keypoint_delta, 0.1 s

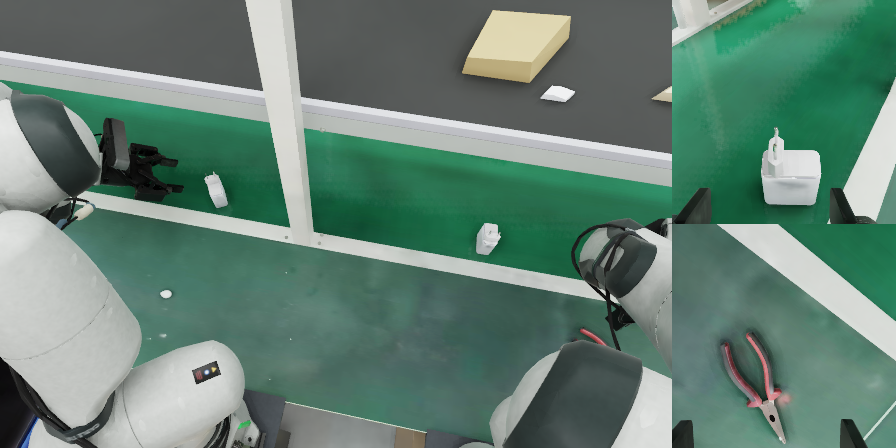R 550 776 221, 19 98 -4, 89 -16 42, 89. L -368 838 565, 76 60 26, 33 0 -94, 74. Camera 950, 0 89 46, 100 0 0

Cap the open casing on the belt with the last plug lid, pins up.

done
